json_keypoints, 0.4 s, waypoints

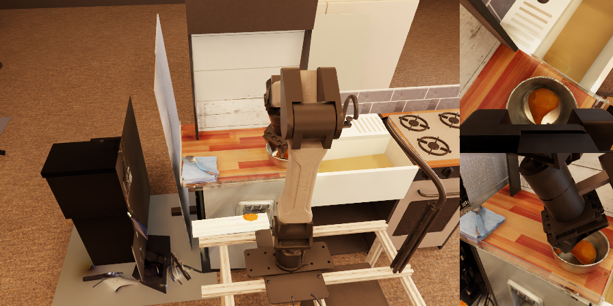R 332 -46 41, 35 -32 -88, -81 -57 -12, 30. Camera -415 188 711, 75 -9 -66, -12 -99 0
{"arm": {"points": [289.4, -8.1, 146.3, 351.6, -31.7, 43.4, 311.5, -60.2, 37.6]}}

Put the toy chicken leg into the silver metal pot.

{"arm": {"points": [296.2, -14.5, 181.2, 358.1, -38.1, 78.2, 317.9, -66.6, 72.5]}}
